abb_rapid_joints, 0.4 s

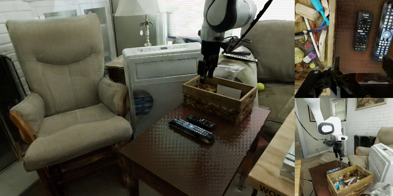R joints -11 15 6 -149 2 167 -13, 440 -33 202, 3 3 -100, -11 99 3, 70. Camera 38 683 541, 65 -60 -46, -70 -72 -6
MoveAbsJ [-10.8,15.4,5.6,-148.9,2.0,167.0,-13.1], vmax, fine, tool0;
g_MoveTo 69.9;

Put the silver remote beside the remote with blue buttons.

MoveAbsJ [-29.3,17.8,8.0,-141.5,6.2,164.6,-38.1], vmax, fine, tool0;
g_MoveTo 70.2;
